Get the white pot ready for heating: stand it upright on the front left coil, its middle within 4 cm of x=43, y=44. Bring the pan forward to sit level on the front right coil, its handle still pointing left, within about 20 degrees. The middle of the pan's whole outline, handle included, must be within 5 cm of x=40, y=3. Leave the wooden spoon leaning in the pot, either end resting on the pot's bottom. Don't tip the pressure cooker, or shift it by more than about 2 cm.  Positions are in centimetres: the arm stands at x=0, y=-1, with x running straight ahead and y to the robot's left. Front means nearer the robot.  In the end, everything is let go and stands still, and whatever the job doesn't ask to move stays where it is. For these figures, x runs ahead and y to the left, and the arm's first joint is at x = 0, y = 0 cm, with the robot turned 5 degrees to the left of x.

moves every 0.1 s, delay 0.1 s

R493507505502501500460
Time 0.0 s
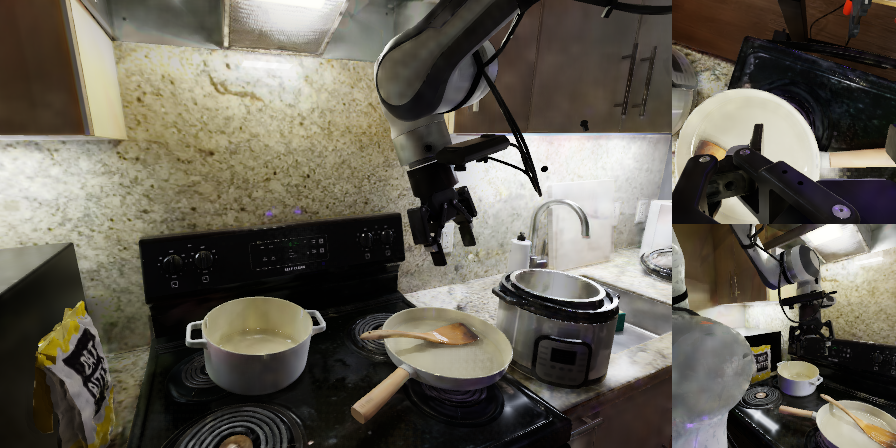C514 R550545381531594486425515436090e592440297

R487513510504503500460
R479521517506505500460
R474527520508506500465
R471530523509506499476
R471530525509506499486
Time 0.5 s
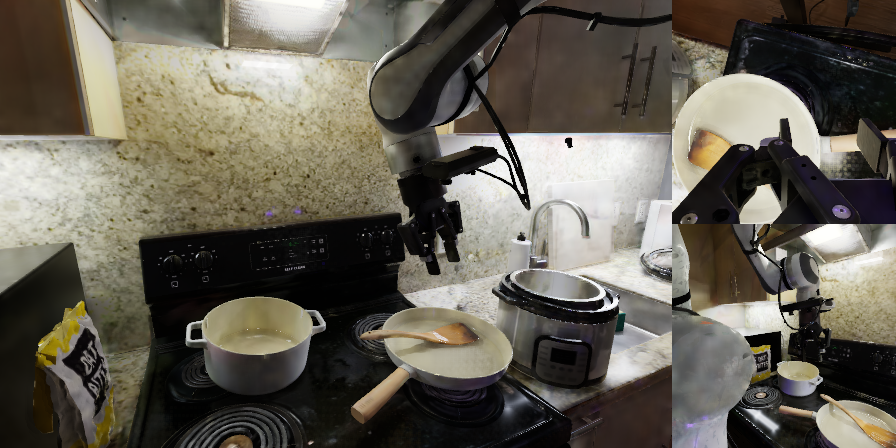C514 R545551385528595490422517440049e589440301

R471529526509507499500
R471529527509507499500
R470529527510507499500
R470529527510507498500
R469529526509506499500
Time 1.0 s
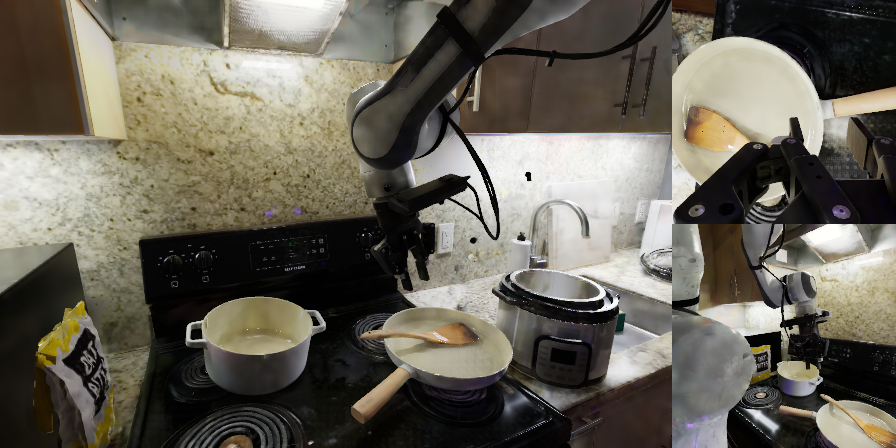C514 R535561393528596498417523449040e583441311

R470528525509506499500
R477521520507505499500
R480519518506504499500
R482516517506504499500
R483515516506504499500
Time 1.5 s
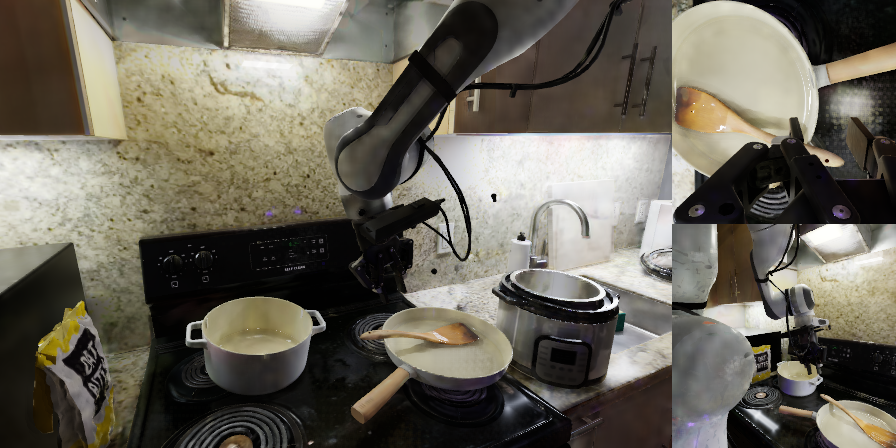C514 R526570400528596504414527456040e576444321

R485513513505503499500
R486511511505503499500
R488509510504502500500
R490508509504502500500
R491507508504502500500
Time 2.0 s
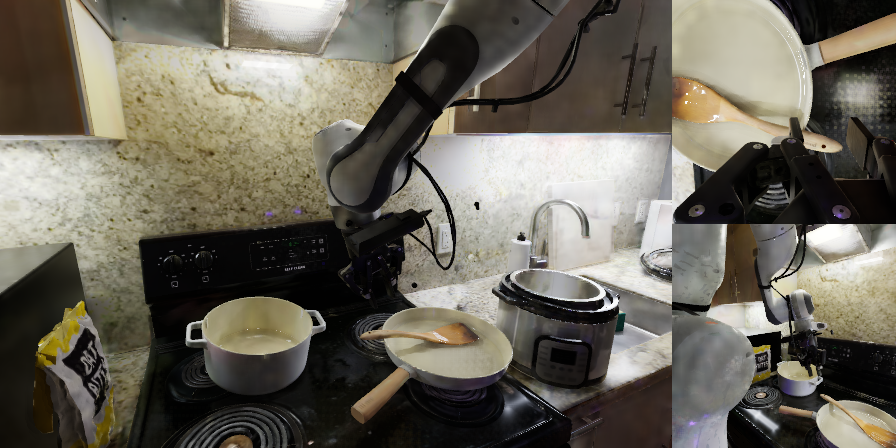C514 R521574403528596508413529461040e573446326

R492507508504502499500
R492507508504501499500
R493507507503501499500
R494505506
R496503504
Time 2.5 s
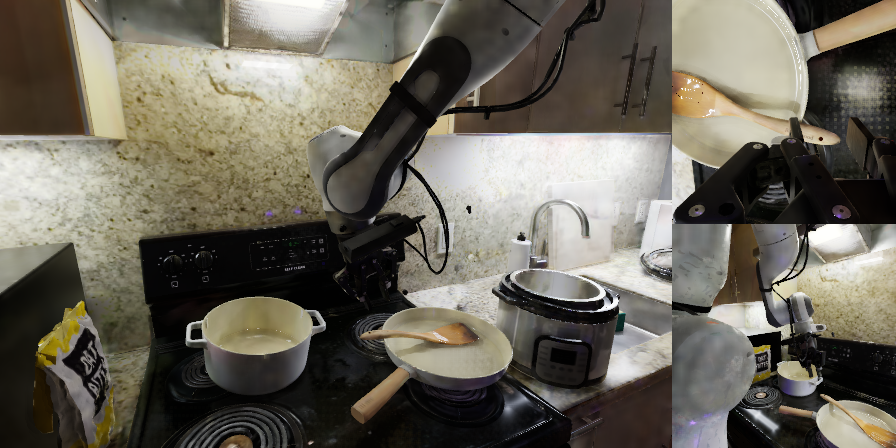C514 R519577405528595509412530463040e571448328

R498501504
R499501503
R499500503
R499501502
R499501502
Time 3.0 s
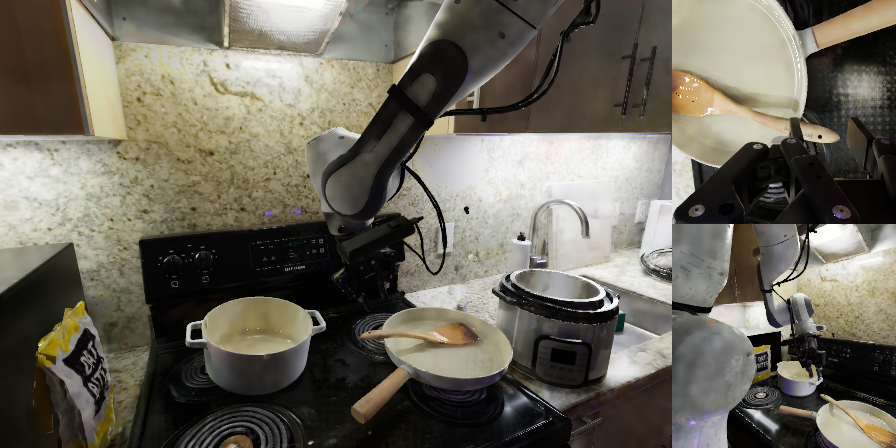C514 R519577406529595510412530463040e571448329

hold
hold
hold
hold
hold
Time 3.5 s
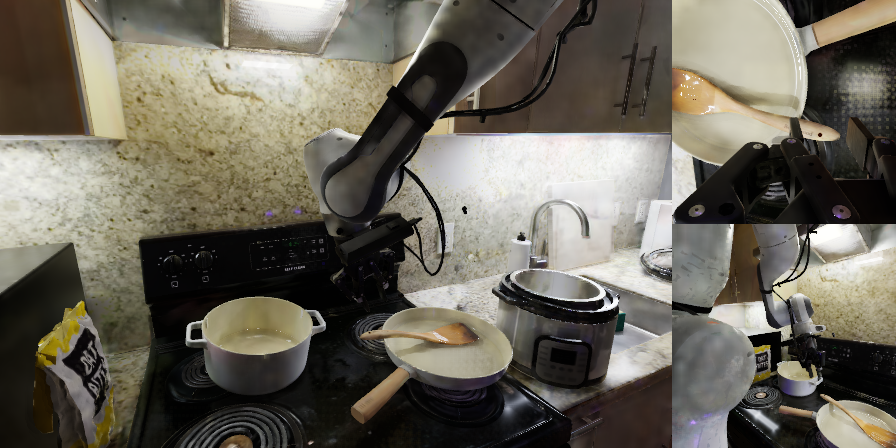C514 R518577406529595511412531464040e570449330

R504510501
R507521502
R511535503
R515545503
R517549502
R517550502
R517548501
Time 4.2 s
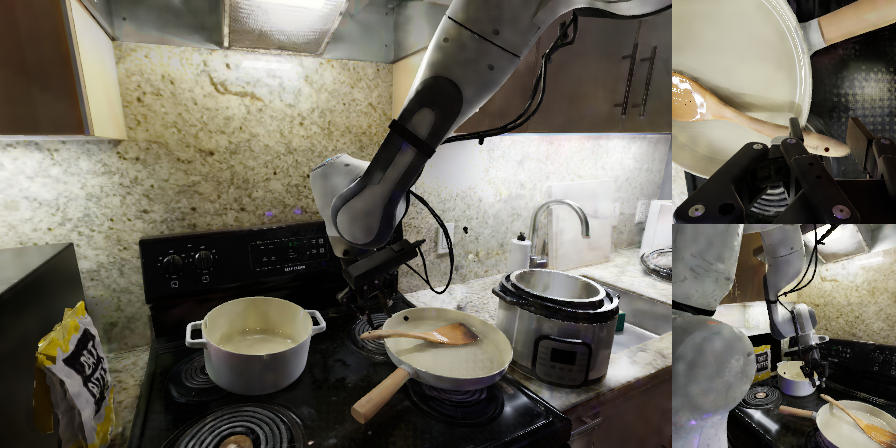C514 R521590409529595511412531464040e568452336

R516543501
R513533500
R511527500
R509521500
R508518500
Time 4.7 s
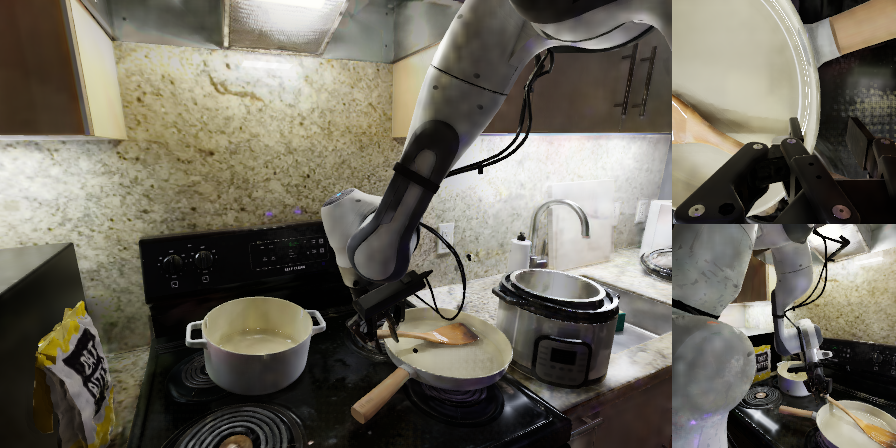C514 R526605410529595511412531463040e564458343

R508515500
R507513500
R506511500
R505509501
R505509501
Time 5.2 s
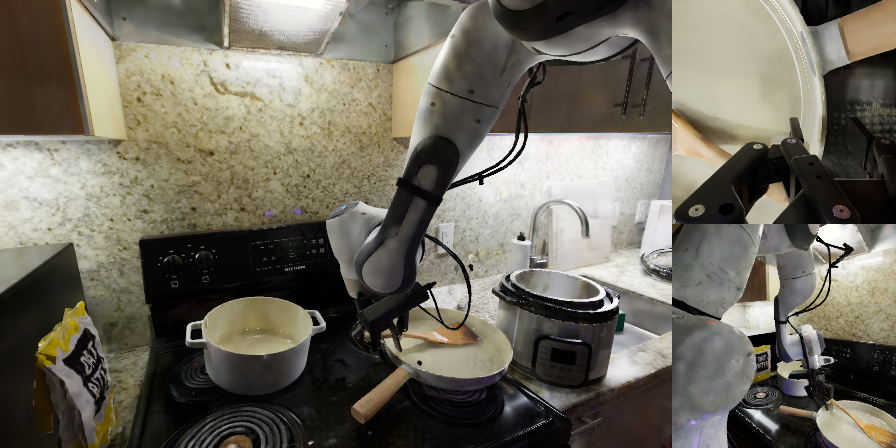C514 R528610410529595511412531463040e563461346

R505509501
R504508501
R503505501
R502503501
R502500501
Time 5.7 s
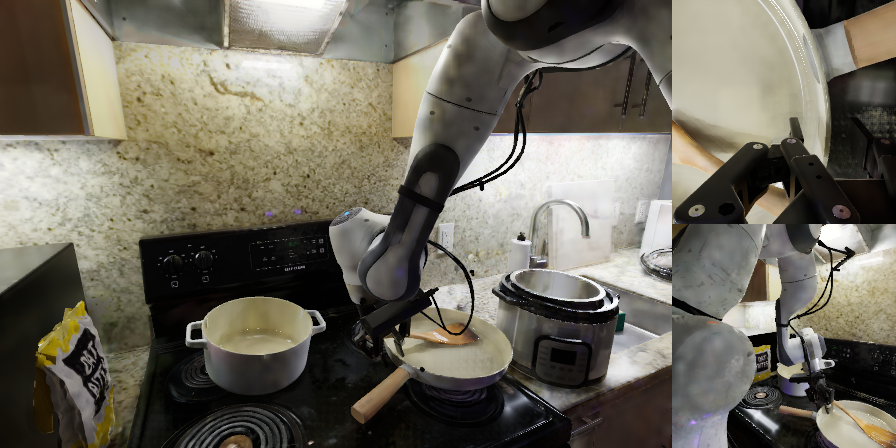C514 R529613410529595511412531463040e563462347

R502499501
R502499501
R502499501
hold
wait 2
R500499500501500500460
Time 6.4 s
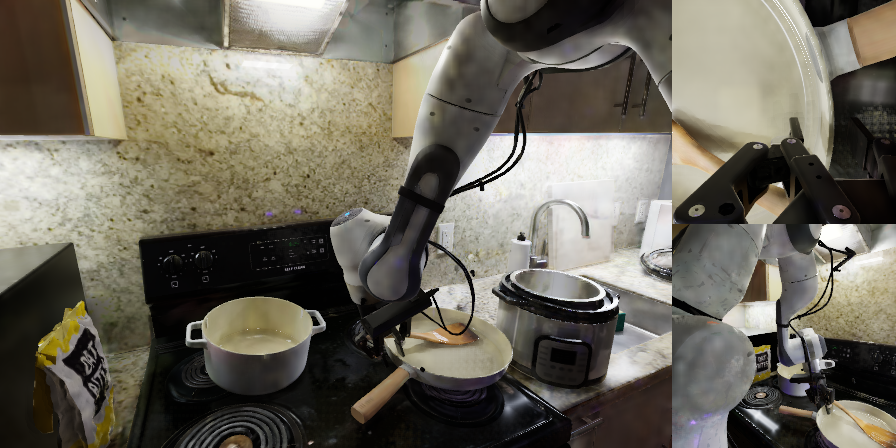C514 R529614410529595511412531464040e563462348

R500499499501500500460
R500499499501500500463
R500500498500500500474
R501500498500500500485
R501500498500500500495
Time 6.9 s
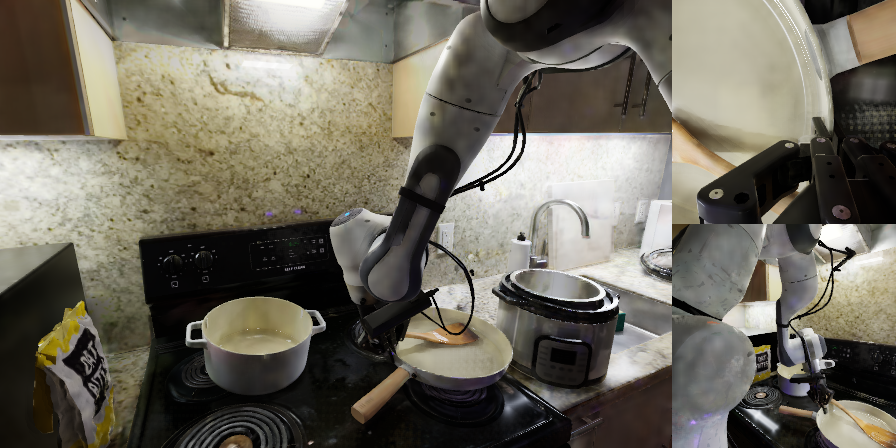C514 R529613411529595512412531464006e563462347

R501500498500500500495
R501500498500500500495
R501500498
R501499498
R501499498
R501499498
R501489498
R501478498500500499495
R501470487500503499495
R501463478500505498494
R502465465500508498494
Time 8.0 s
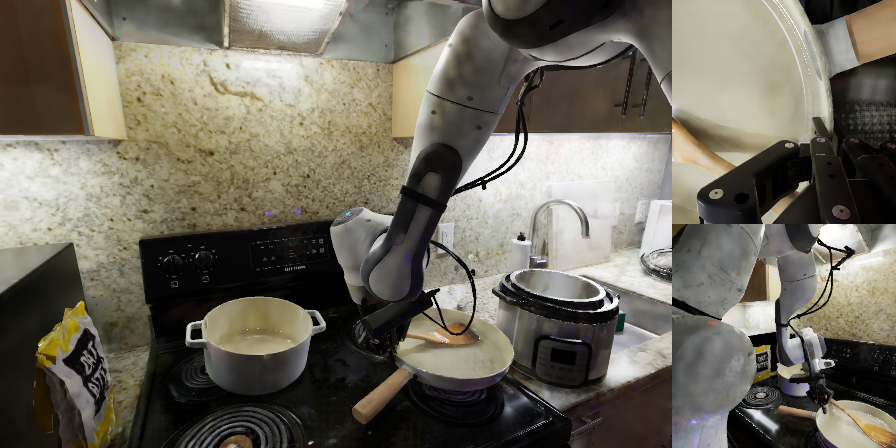C514 R529613409529595512412531465006e563461346

R503468456500510498494
R505474453500512498494
R507479455500512497494
R507481467500509497494
R505487479500506498494
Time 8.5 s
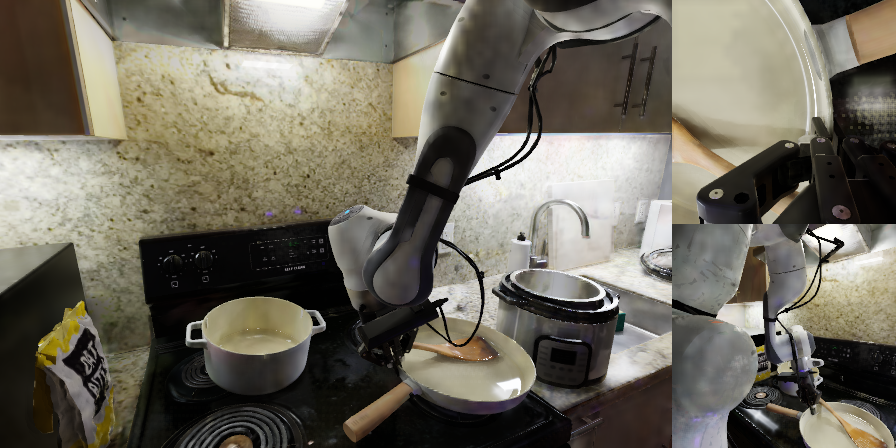C514 R529610394530595508408531475006e564456340

R503492489500503498494
R501495495
R499497500
R498498503
R498500505
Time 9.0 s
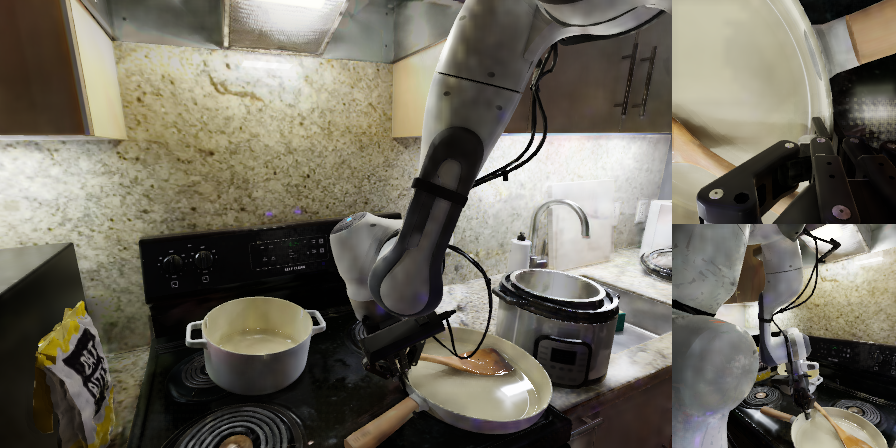C514 R531612388531595506408531478006e564455338

R498498507
R498498508
R498500509
R498502509
R498502509
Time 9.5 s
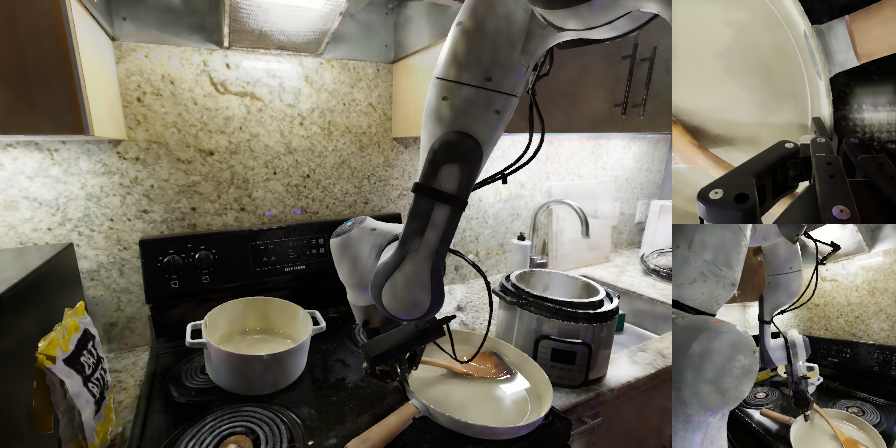C514 R531614388531595506408531479006e563456339

R497502509
R498502509
R498502509
R498502509
R498502509
R497502509
R497502508
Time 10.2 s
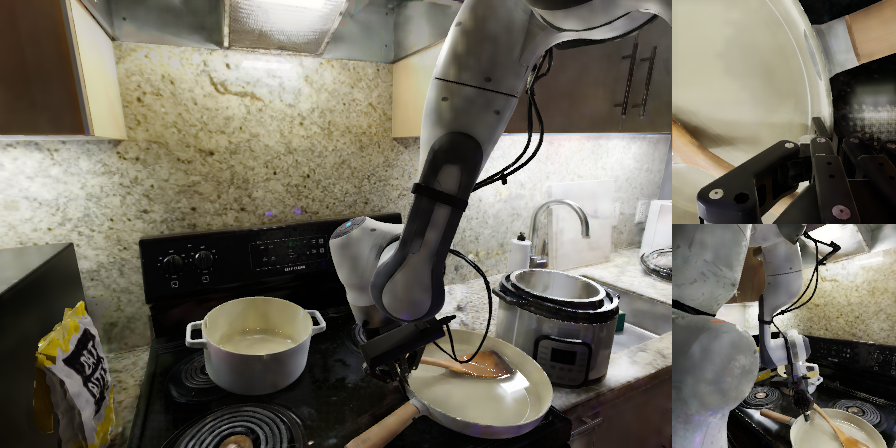C514 R531614388531595507408532478006e563456339

R498502506
R498502503
R499502502
hold
hold
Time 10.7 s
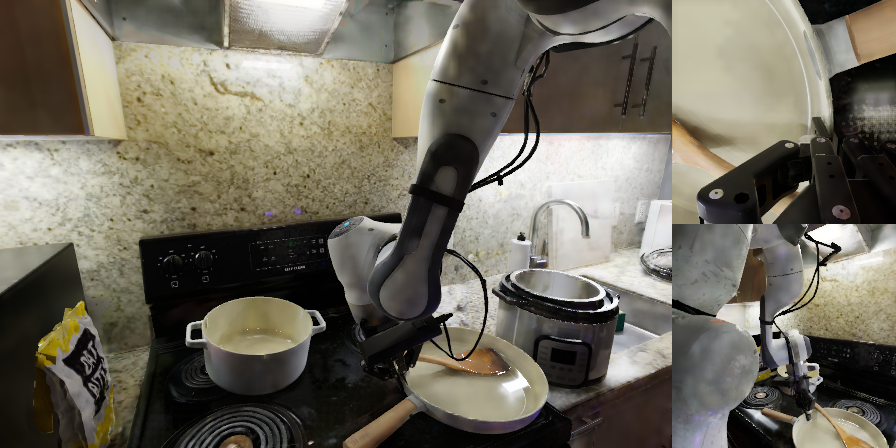C514 R530614390531595508408532478006e562457340

hold
R500501498499500500532
R500501498499500500533
R500501498499500500530
R500499499500500500520
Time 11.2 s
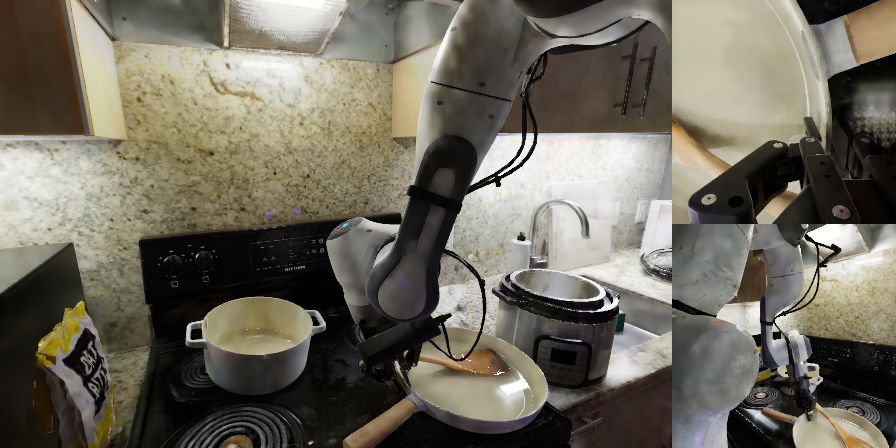C514 R530615390532594507408533478024e562457340

R497486498500500500510
R493475498
R488463496
R484453493
R481450490499498502510
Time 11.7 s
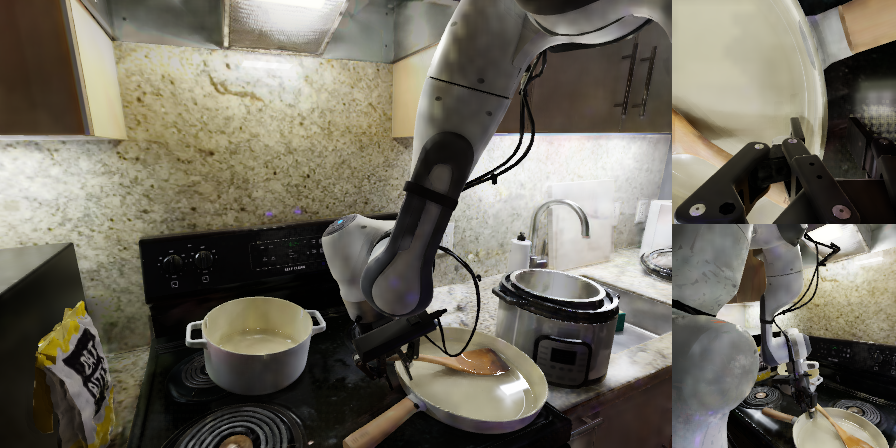C514 R528611391533594508408534479039e562456339

R480452489498496502510
R480459489498489503507
R479465489497483503500
R478471490497478503500
R477474489496476503500
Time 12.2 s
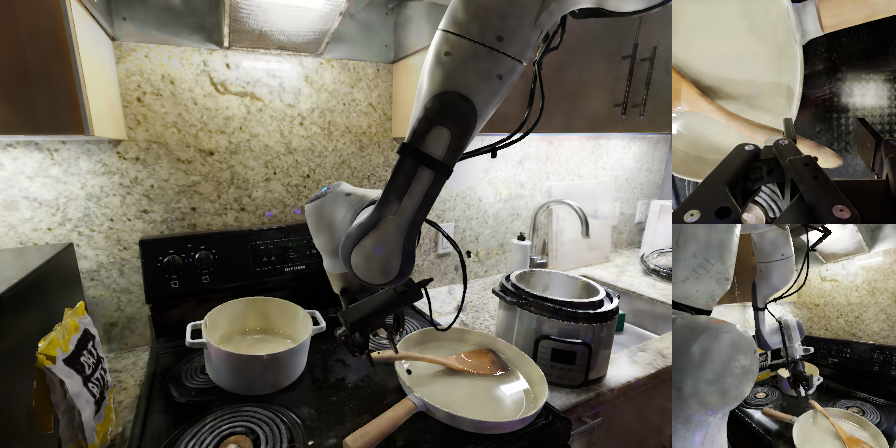C514 R520598391530595512411532468049e566451332

R476475490496475504500
R474475491497474504500
R471476493497473505500
R470476493497473505500
R470476494498473506500
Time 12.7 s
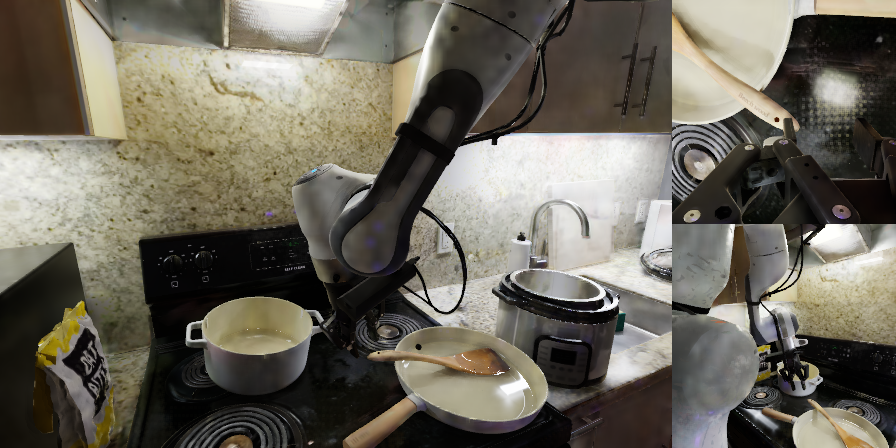C514 R510591390523596518425529440049e567449328

R470477494498473506500
R470477494497473506500
R471477494497473505500
R470476495497473505500
R470476496497474506500
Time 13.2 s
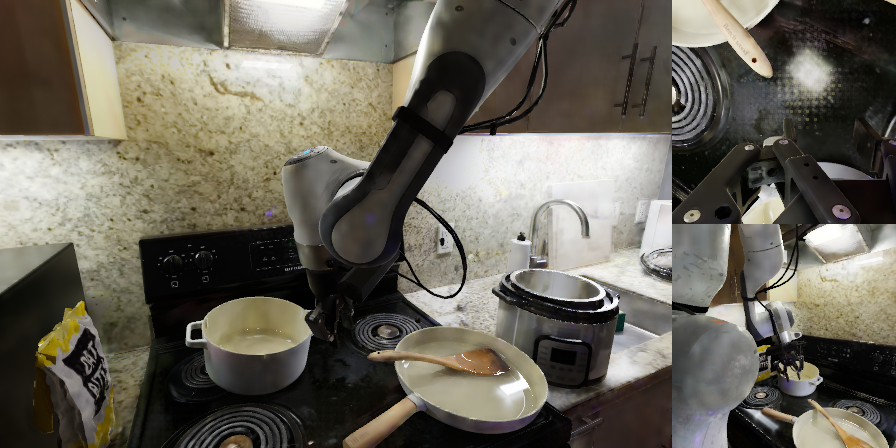C514 R499585389513597522449525418049e568448325

R471476496497474506500
R471477496497474506500
R471477496497473506500
R471477496498473506500
R471476497498473506500
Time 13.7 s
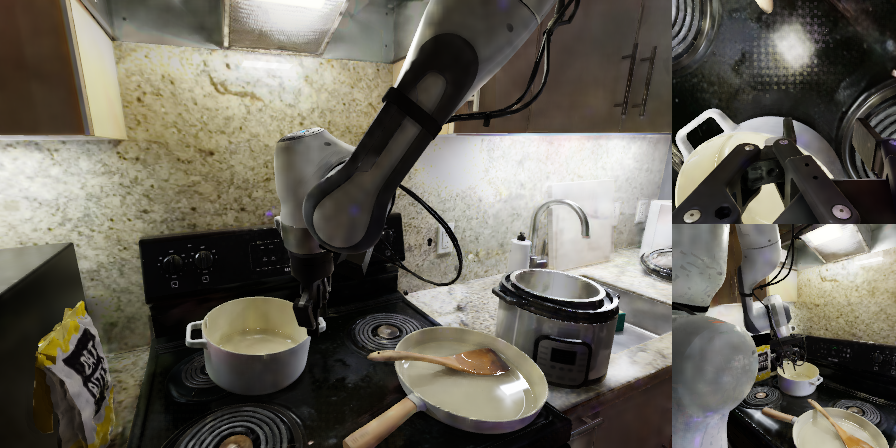C514 R488579389502598521478521405049e569447324

R471476497498473506500
R471476497498473506500
R471476497498473506500
R470477497498474506500
R470478498498474506500
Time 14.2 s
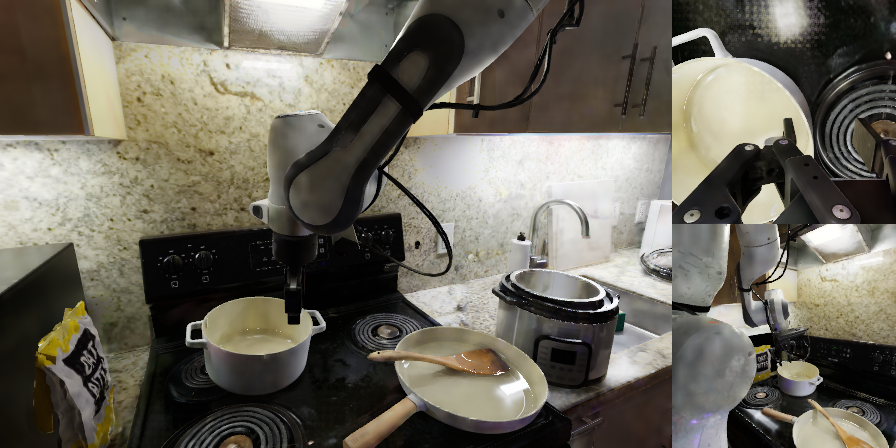C514 R477572388491598517510518402049e569447324

R475482499498479505500
R481487499498484504500
R486492499498488504500
R489494498498491503500
R492495498498494503500
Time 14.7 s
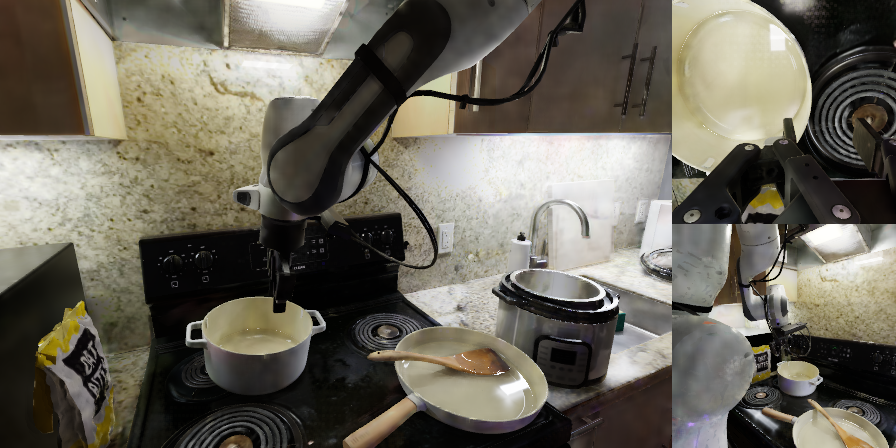C514 R470567388484598514532519407049e569447325

R494496498498497503500
R496496498498499502500
R497497498498499502500
R497497498498499502500
R497497498498499502500
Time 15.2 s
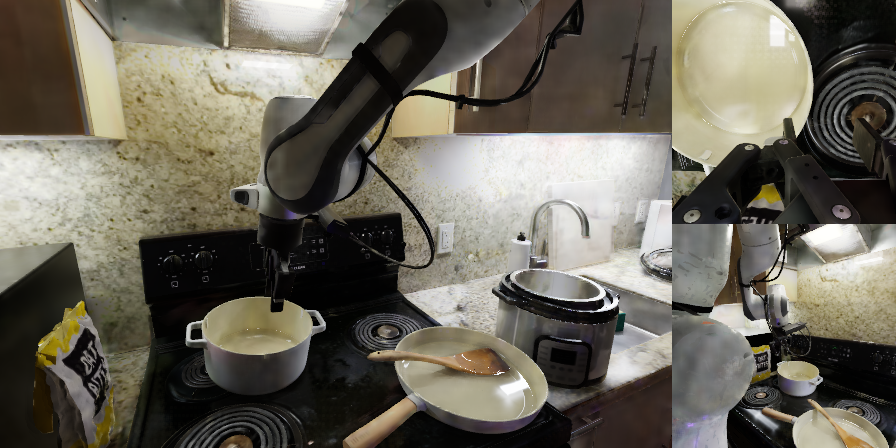C514 R469567388483598513535519408049e569447325

R498497499
R499498500
hold
hold
hold
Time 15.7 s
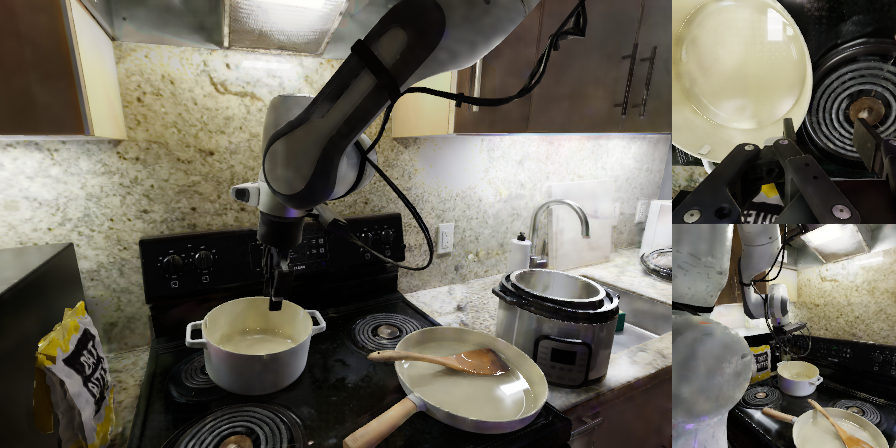C514 R468566388482598512535517408049e569448326

hold
R499510500
R498522501
R496535503
R494546505
R494552507
R492554507
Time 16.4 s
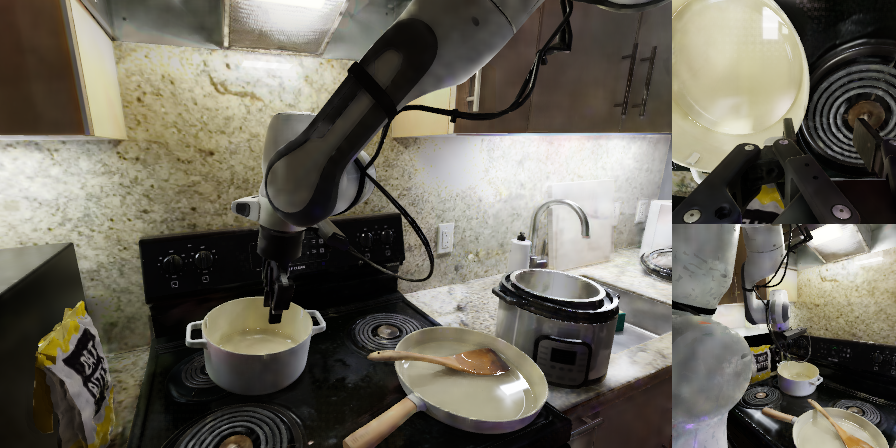C514 R468574388482598510536516408049e566450330

R490553508
R488552508
R486550509503502500500
R486546509503502500500
R488537508
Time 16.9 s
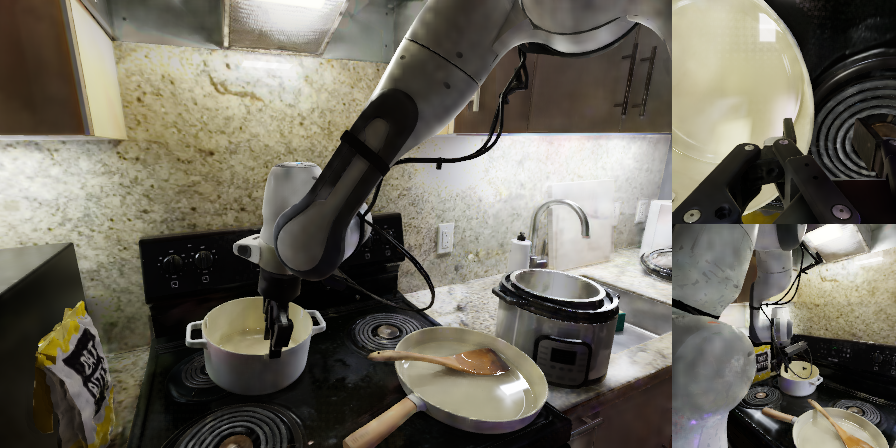C514 R466592389482598509536515408049e559458340

R489531508
R491526508
R492523507503501500500
R493520506
R494518505
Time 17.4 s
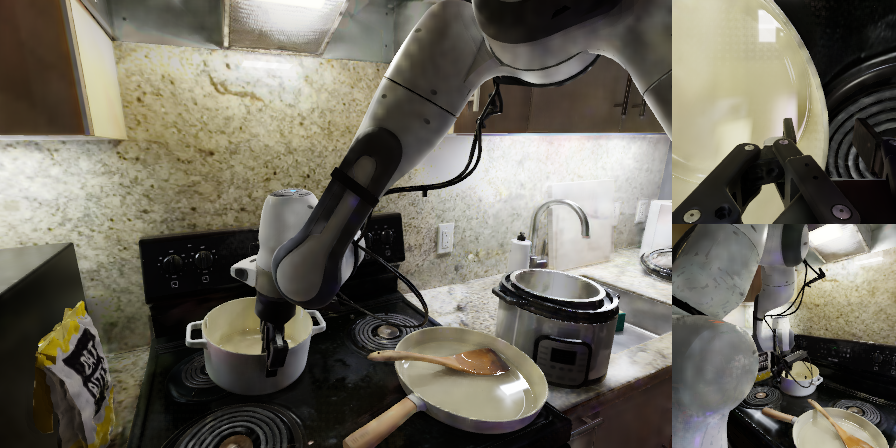C514 R464602391482598509535515408049e554465345

R495515505503500500500
R495514504503500500500
R496514504503500500500
R496514504503501500500
R496513504503501500500
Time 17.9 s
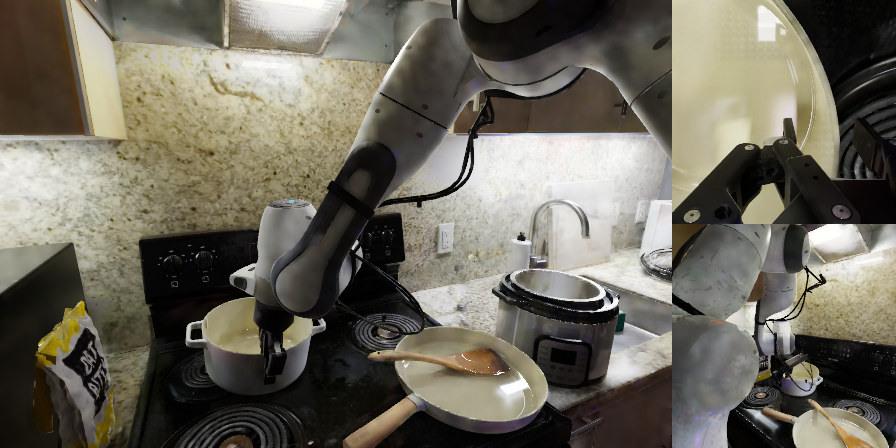C514 R462607391481598509535515408049e552468347

R497510503503501500500
R497507503503500500500
R498505502504500500500
R499504502504500500500
R499504502503500500500
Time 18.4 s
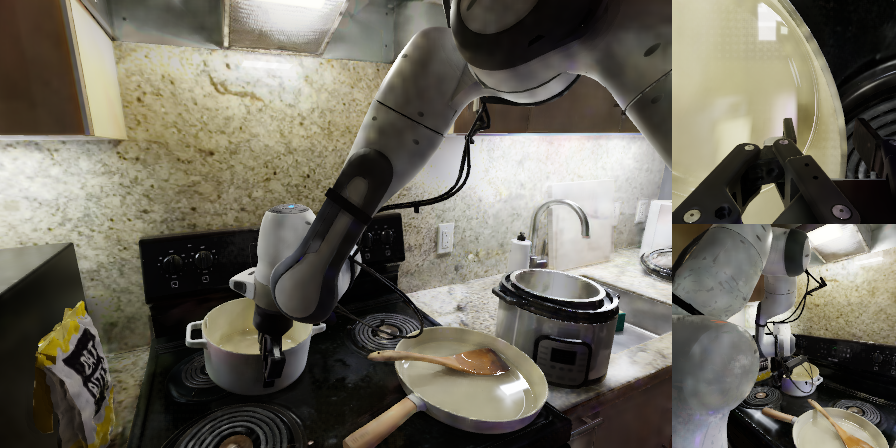C514 R462609392481598509535515408049e551470347

R500504501503501499500
R500504501
R499502500
R499501500
hold
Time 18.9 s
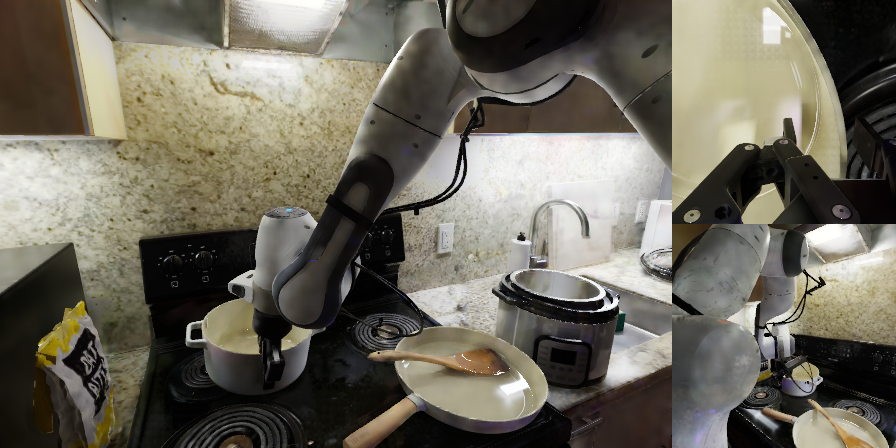C514 R462610392482598512535517408049e550470346

hold
hold
hold
hold
hold
R500500500500500500460
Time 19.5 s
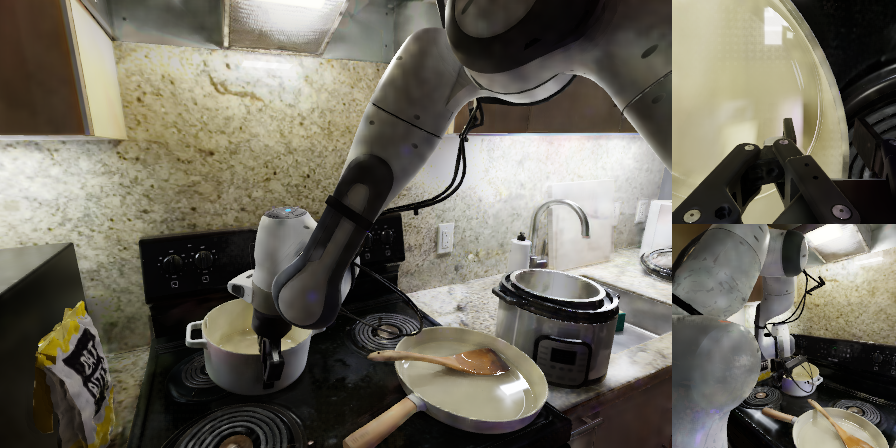C514 R461610392482598512535518408049e549470346

R500500500500500500460
R500500500500500500460
R500500500500500500466
R500500500500500500476
R500500500500500500487
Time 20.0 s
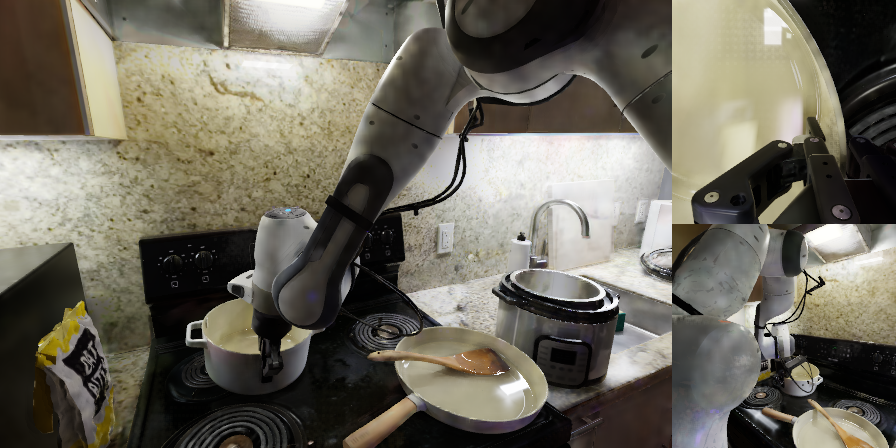C514 R462610392482598512535517408011e549470346

R499496502500500501493
R500496502500500501493
R500496502500500501493
R500497502
R500497502
R500497502
R500497502
R500486502500500497493
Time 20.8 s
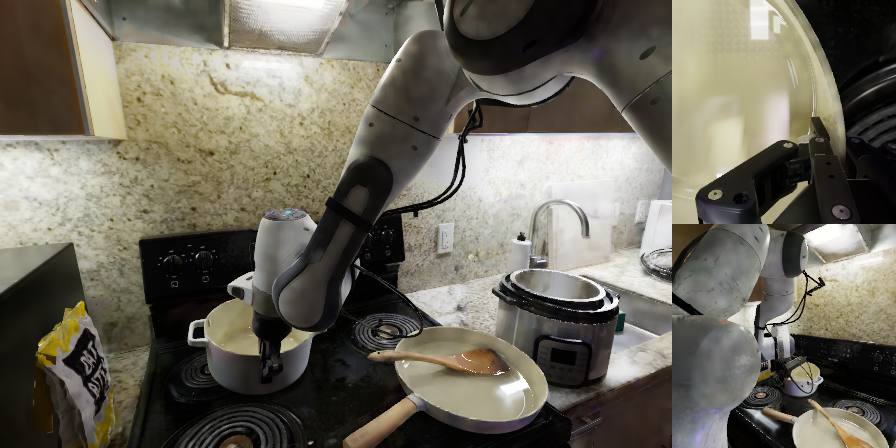C514 R462610392482598512535517408008e549470346

R500476502501499493493
R500465496501499489493
R500455490501499486493
R499457476502499489493
R497460464502499494493
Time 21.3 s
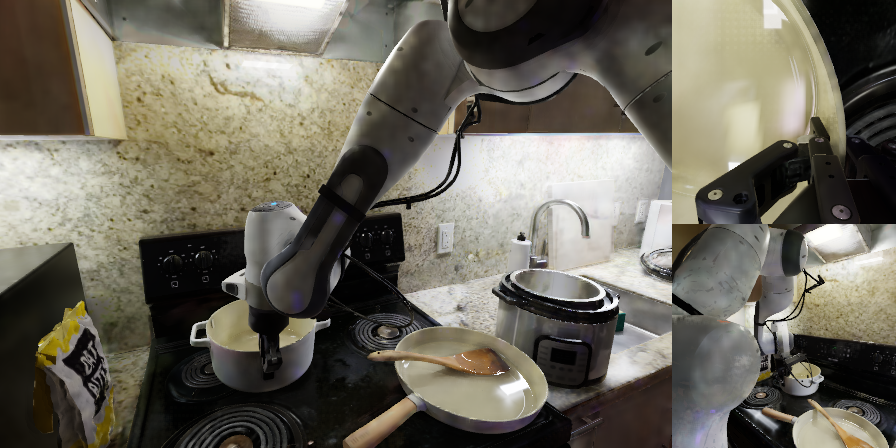C514 R463608391492599510536512408008e549469345

R494465454503499498493
R496469449
R500470448503500500493
R502470450504500501493
R502469452504500501493
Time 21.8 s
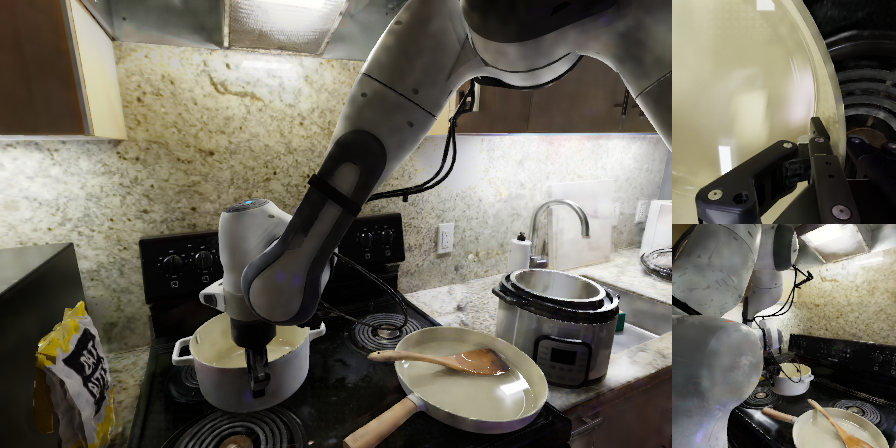C514 R462606375496600508538509408008e548465339

R503470452505500501493
R502470453505500502493
R502471452505500502493
R501471453505500502493
R502471453505499502493
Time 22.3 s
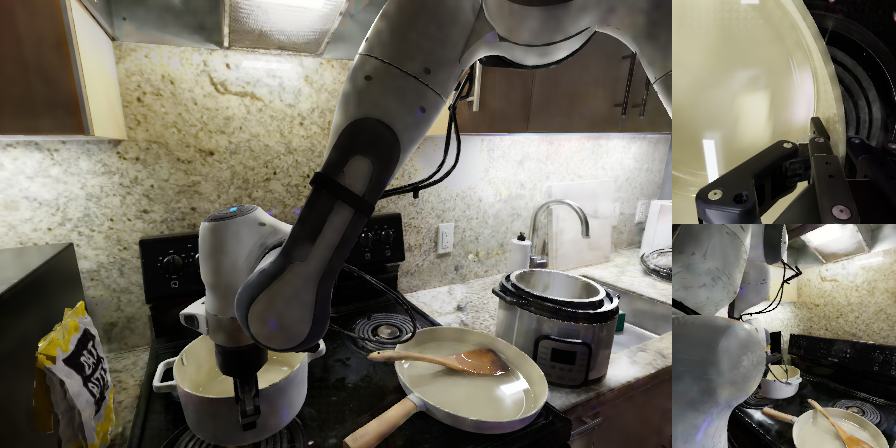C514 R462605357497600508537508407008e548462332

R501471454505499502493
R500470455506499503493
R501472457506499503493
R501474461506500503493
R501475472505500503493
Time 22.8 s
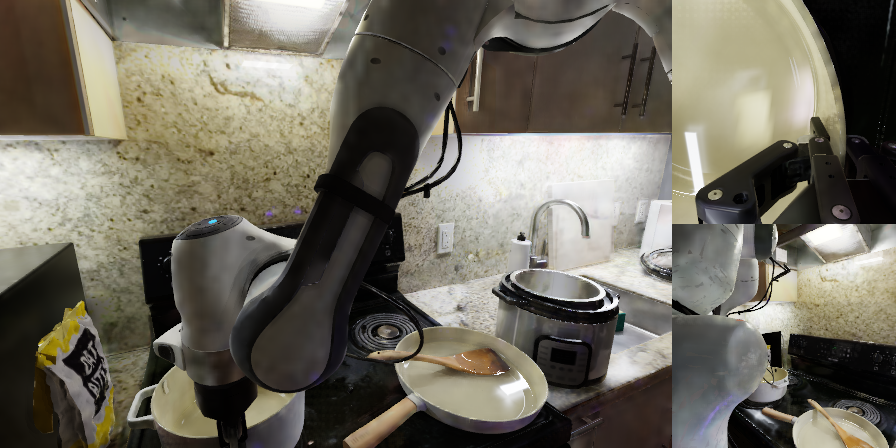C514 R463605340497600508537508408008e547459326

R501482483505500502493
R501487492505499502493
R500491496505499502493
R500494498505500502493
R499496498504500502493
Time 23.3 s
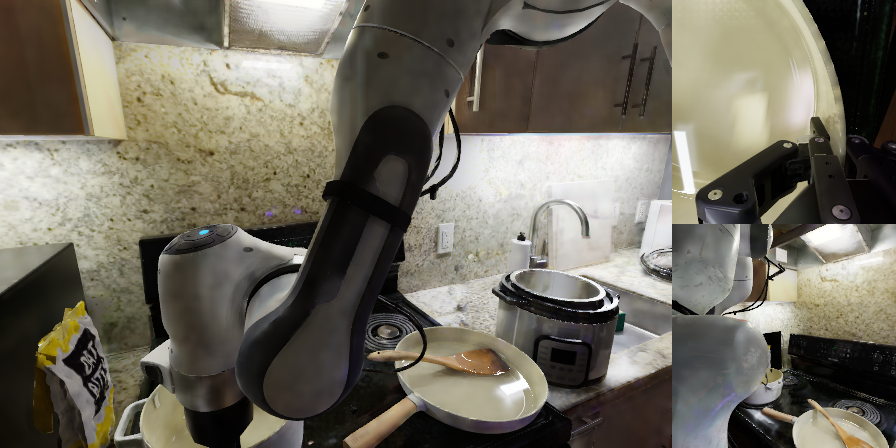C514 R463606333496600509537510408008e546458323

R499498499504500501493
R499497499503499501493
R499499500503499500493
R499500500
R499502500
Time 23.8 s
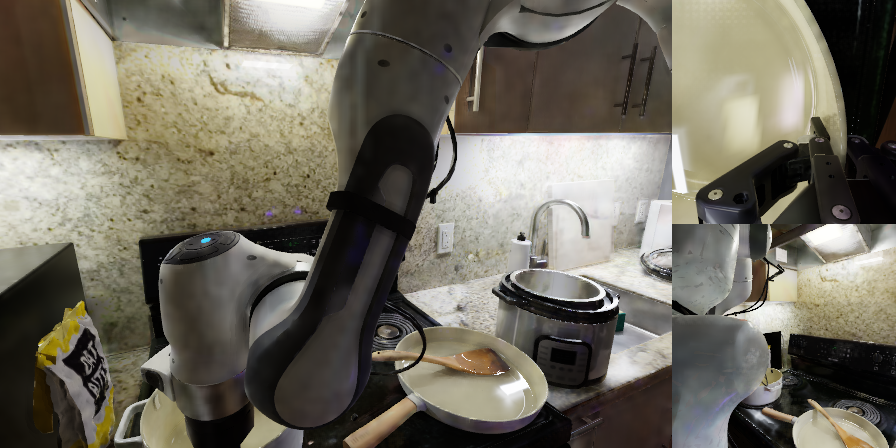C514 R463607333495599510537511408008e545459323

R499502500
hold
hold
hold
hold
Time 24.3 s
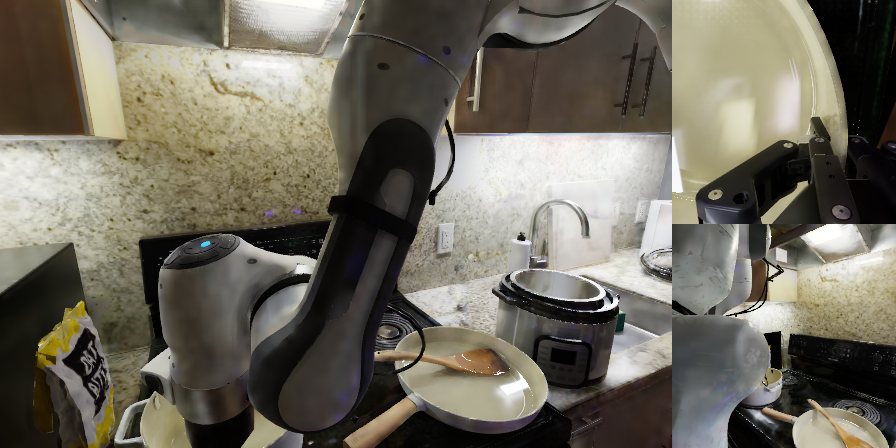C514 R463608333495599511537512408008e545459323

R499500500501500500531
R499499500501500500531
R499499500501500500530
R502500499501500499520
R505490496500500499509
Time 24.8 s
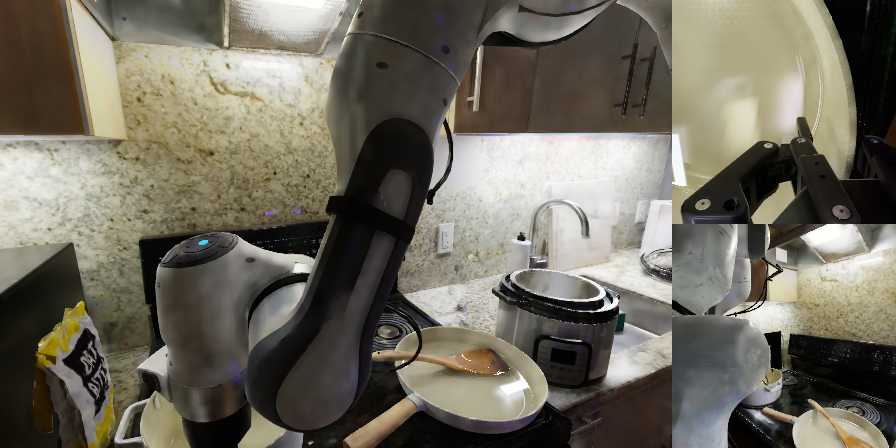C514 R462607334494599512537513408034e545459322

R506478495
R507464494
R511454491
R518449491499500497500
R525449494498500497500
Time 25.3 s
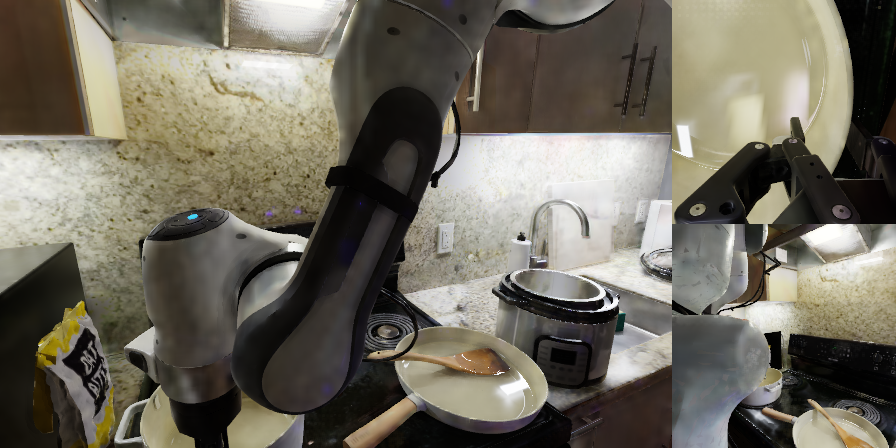C514 R459599333492599514537516408039e549455319

R536457504498501496506
R544466513497501496506
R551479521496502496505
R553489525496502496500
R554496526496502496500
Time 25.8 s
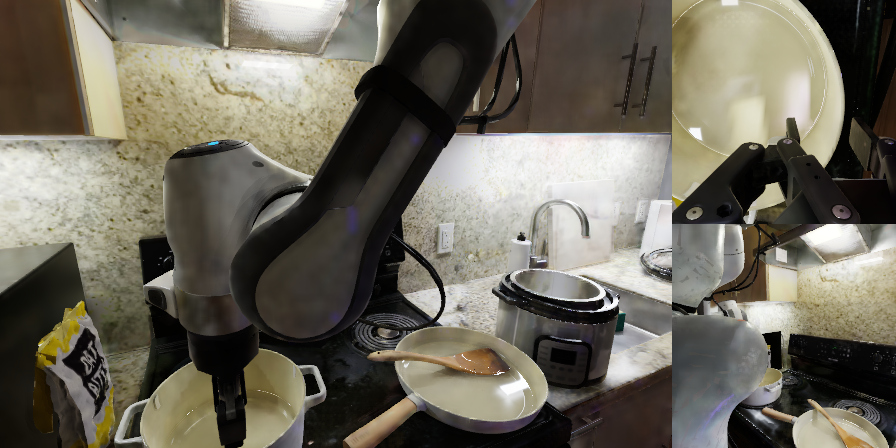C514 R466584338493599513534515407045e561447314

R552498525496502497500
R550499525496502498500
R549498526496502499500
R548498527496502499500
R547497527496502500500
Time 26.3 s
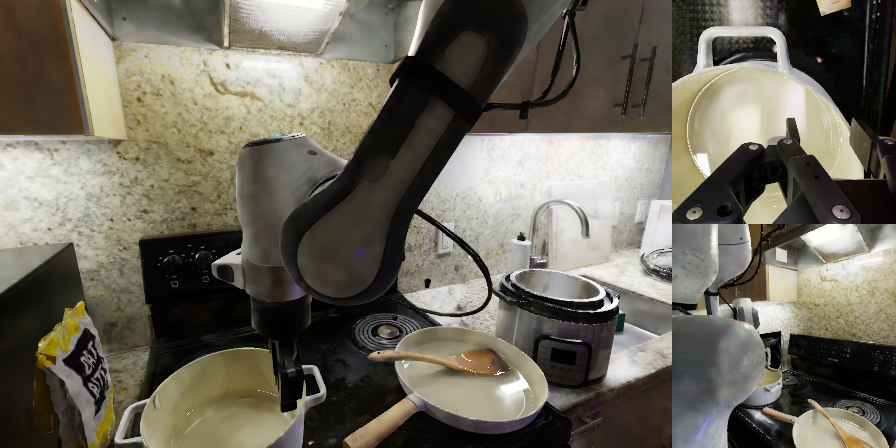C514 R481583351497599511530512405045e569444313

R546497527496502500500
R545497526496502500500
R545498526497502500500
R544498526497502500500
R544499525496502500500
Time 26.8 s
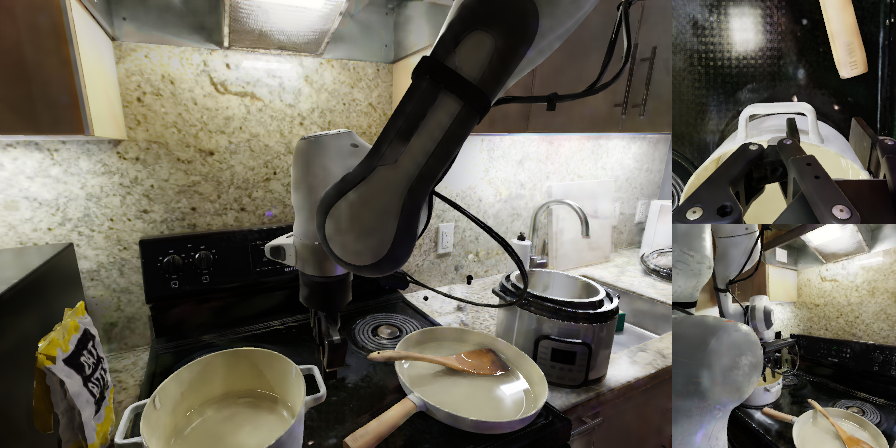C514 R495582364498600509526509404045e574443312

R543499525496502500500
R543499525496502500500
R543498525496502500500
R544498524496502500500
R544498524496502500500
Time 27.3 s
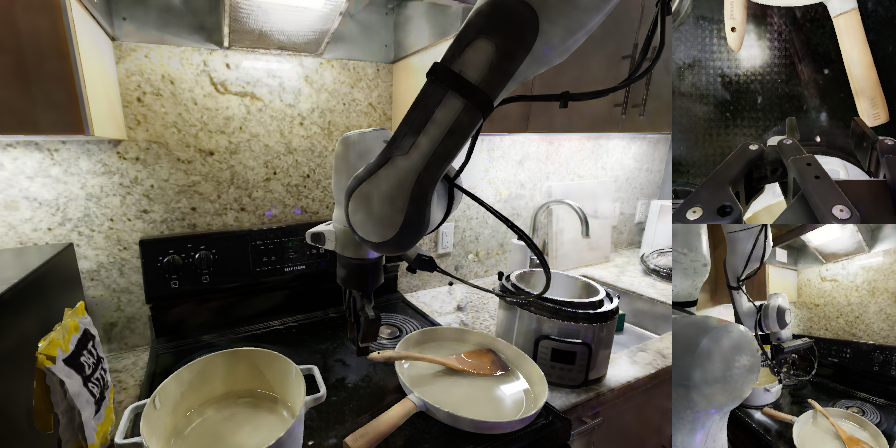C514 R509581377499600508522508403045e578442312

R544498523495502500500
R543498522495502499500
R542498522495501499500
R540498522495501500500
R539498524494502500500
